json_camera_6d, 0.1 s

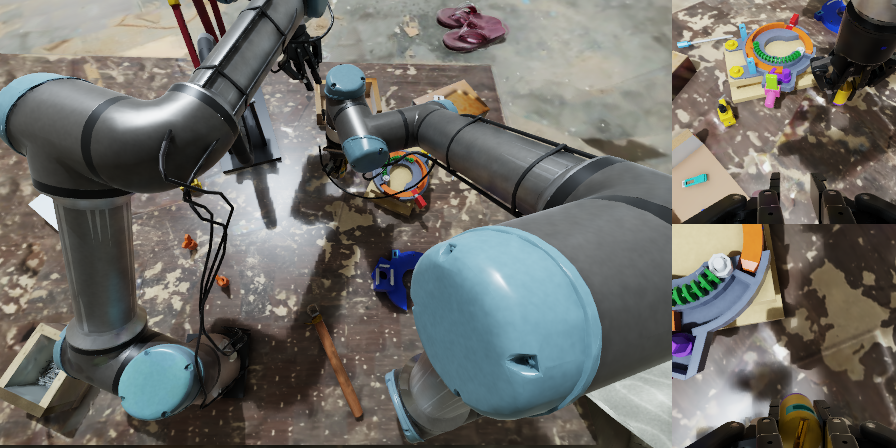R 11 -152 798, -3 36 93, -58 75 -30, 31. L -61 -379 744, 36 61 71, -65 71 -28, 28. Camera 780, 2 -36 -93
{"right": {"position": [0.011, -0.152, 0.798], "rotation": [0.813, 0.551, -0.188, -0.582, 0.754, -0.304], "gripper": 0.031}, "left": {"position": [-0.061, -0.379, 0.744], "rotation": [0.673, 0.354, -0.649, -0.647, 0.708, -0.284], "gripper": 0.028}}

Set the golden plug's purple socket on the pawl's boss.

{"right": {"position": [0.056, -0.182, 0.776], "rotation": [0.492, 0.818, -0.298, -0.870, 0.452, -0.196], "gripper": 0.000}, "left": {"position": [-0.062, -0.379, 0.744], "rotation": [0.673, 0.354, -0.649, -0.647, 0.708, -0.284], "gripper": 0.029}}
